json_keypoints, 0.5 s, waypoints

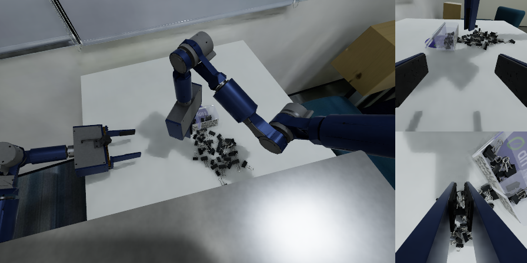R 460 -64 82, 0 -1 -100, 81 -59 1, 8. L 464 124 85, 11 -93 -35, -99 -12 0, 86. Base. Head -14 58. Camera 117 -14 655, 51 -13 -85, -25 -97 0
{"right": {"points": [459.6, -63.5, 202.4, 448.7, -55.9, 82.3, 471.6, -72.8, 82.6]}, "left": {"points": [450.0, 235.4, 127.7, 411.2, 117.5, 85.3, 516.4, 130.3, 85.7]}, "base": [0.0, 0.0, 0.000], "head": [-0.245, 1.012]}

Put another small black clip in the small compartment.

{"right": {"points": [496.0, -71.0, 204.3, 502.2, -57.0, 84.8, 511.7, -76.3, 85.0]}, "left": {"points": [450.1, 235.6, 127.6, 411.4, 117.7, 85.1, 516.6, 130.7, 85.4]}, "head": [-0.244, 1.010]}
